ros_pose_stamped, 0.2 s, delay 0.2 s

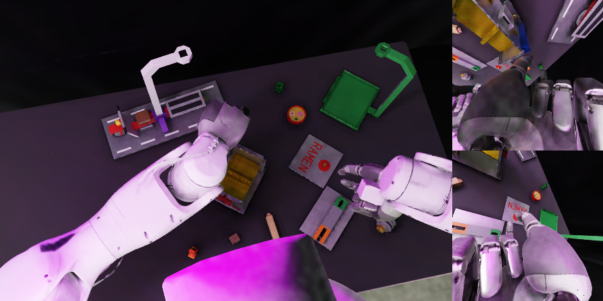R 346 -264 117, 54 62 -57, 58 21 78, 18, tips -47 -80 198, -44 -104 196, -28 -77 98, -6 -78 91, 12 -85 82. L 497 -51 141, 30 -7 -95, 87 -40 31, 30, tips -47 78 196, -47 117 196, -26 79 99, -6 81 93, 13 87 83. Camera 172 34 1059, 29 -6 -96, -21 -98 0
right_pose: {position: {x: 0.3460, y: -0.2636, z: 0.1165}, orientation: {x: 0.434, y: 0.772, z: 0.454, w: 0.095}}
right_gripper: {position: 0.0176}
right_thumb: {thumb_x: -0.0468, thumb_y: -0.0802, thumb_z: 0.1982}
right_index: {index_x: -0.0442, index_y: -0.1040, index_z: 0.1964}
right_middle: {middle_x: -0.0280, middle_y: -0.0772, middle_z: 0.0981}
right_ring: {ring_x: -0.0064, ring_y: -0.0777, ring_z: 0.0915}
right_little: {little_x: 0.0123, little_y: -0.0848, little_z: 0.0818}
left_pose: {position: {x: 0.4975, y: -0.0511, z: 0.1407}, orientation: {x: 0.829, y: 0.537, z: 0.111, w: 0.113}}
left_gripper: {position: 0.0298}
left_thumb: {thumb_x: -0.0471, thumb_y: 0.0778, thumb_z: 0.1960}
left_index: {index_x: -0.0469, index_y: 0.1166, index_z: 0.1962}
left_middle: {middle_x: -0.0262, middle_y: 0.0791, middle_z: 0.0991}
left_ring: {ring_x: -0.0060, ring_y: 0.0813, ring_z: 0.0934}
left_little: {little_x: 0.0128, little_y: 0.0866, little_z: 0.0831}

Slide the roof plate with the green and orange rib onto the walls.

right_pose: {position: {x: 0.3308, y: -0.3146, z: 0.1195}, orientation: {x: 0.121, y: 0.855, z: 0.442, w: 0.241}}
right_gripper: {position: 0.0276}
right_thumb: {thumb_x: -0.0487, thumb_y: -0.0766, thumb_z: 0.1996}
right_index: {index_x: -0.0457, index_y: -0.1083, index_z: 0.1980}
left_pose: {position: {x: 0.4975, y: -0.0511, z: 0.1407}, orientation: {x: 0.829, y: 0.537, z: 0.111, w: 0.112}}
left_gripper: {position: 0.0290}
left_thumb: {thumb_x: -0.0471, thumb_y: 0.0777, thumb_z: 0.1960}
left_index: {index_x: -0.0469, index_y: 0.1167, index_z: 0.1963}
